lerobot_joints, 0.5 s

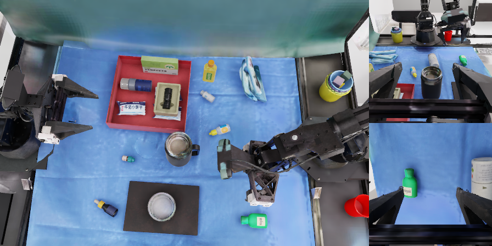R joints 19 -14 38 10 54 16, -134 -194 148, -19 18 -97, 98 1 -19, 69. L joints -2 -59 69 1 -8 -1, -9 185 301, -3 -100 -6, -100 3 -1, 69. Camera -272 -29 942, 35 0 -94, 3 -100 1
{"right_j1.pos": 19.3, "right_j2.pos": -13.7, "right_j3.pos": 38.3, "right_j4.pos": 10.2, "right_j5.pos": 53.7, "right_j6.pos": 15.9, "right_grip.pos": 100, "left_j1.pos": -1.8, "left_j2.pos": -59.2, "left_j3.pos": 69.4, "left_j4.pos": 0.6, "left_j5.pos": -8.1, "left_j6.pos": -0.5, "left_grip.pos": 99}

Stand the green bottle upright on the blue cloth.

{"right_j1.pos": 25.2, "right_j2.pos": 14.2, "right_j3.pos": 17.3, "right_j4.pos": 16.3, "right_j5.pos": 79.6, "right_j6.pos": 20.9, "right_grip.pos": 100, "left_j1.pos": -1.8, "left_j2.pos": -59.2, "left_j3.pos": 69.4, "left_j4.pos": 0.6, "left_j5.pos": -8.1, "left_j6.pos": -0.5, "left_grip.pos": 99}
